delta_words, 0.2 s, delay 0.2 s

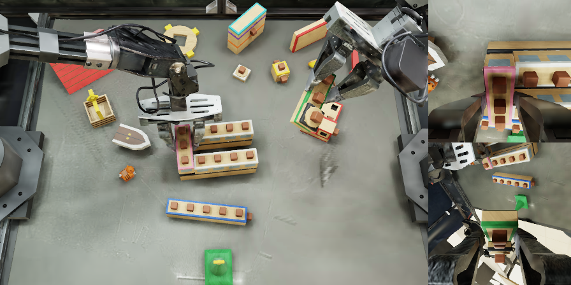R 155 532 303, -59 73 -34, 81 52 -28, 31. L -61 769 313, 3 97 -26, 99 0 10, 31. Camera 839, 0 92 38, 100 0 0

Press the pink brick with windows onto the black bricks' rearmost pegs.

R right 0 tipaway 0 close 31 L left 3 down 3 tipaway 0 close 31
